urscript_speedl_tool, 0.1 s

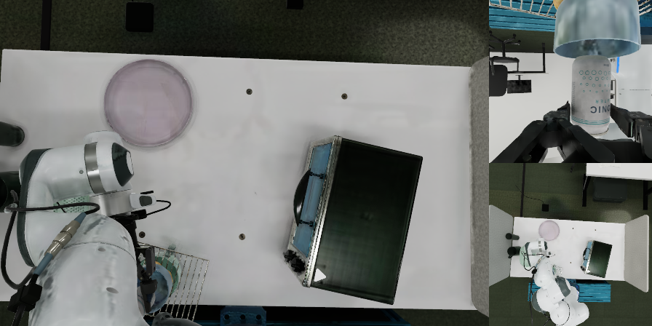R -226 680 -299, 20 5 -98, 98 -2 20, 57. Camera 935, 3 100 4, 100 -3 0

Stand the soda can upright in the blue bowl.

speedl(in_tool([0.043, 0.002, 0.002, 0.00, 0.00, 0.00]), a=5)
rq_move(200)
